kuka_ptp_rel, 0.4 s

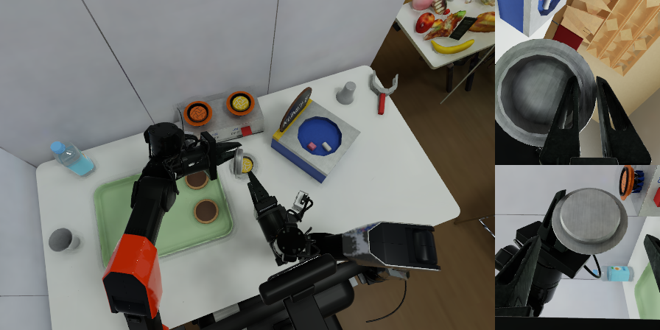R joints 67 106 -44 -64 -60 87, 294 -26 213, 100 9 0, 0 -1 -100, 86. L joints -28 119 -111 20 -52 -92, 380 -16 244, 9 -95 -31, 51 -23 83, 14. Camera 91 58 903, 34 -13 -93, -35 -94 0

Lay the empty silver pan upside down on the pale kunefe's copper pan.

R: PTP_REL {A1 -5.75, A2 4.01, A3 -6.76, A4 2.62, A5 4.68, A6 -0.40}
R: GRIP(87.6)
L: PTP_REL {A1 0.08, A2 0.26, A3 -0.11, A4 -0.10, A5 -0.29, A6 -0.17}
L: GRIP(0.0)
